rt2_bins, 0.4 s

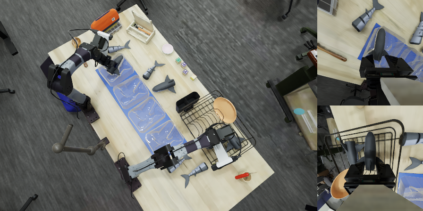R 534 -396 73, 26 -24 -93, -94 14 -30, 48. L 277 398 89, 28 3 -96, 47 -87 11, 57. Camera 180 -306 1258, 16 24 -96, 82 -57 0

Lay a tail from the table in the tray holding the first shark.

0 125 137 172 123 117 134 240 135 149 143 132 124 103 57
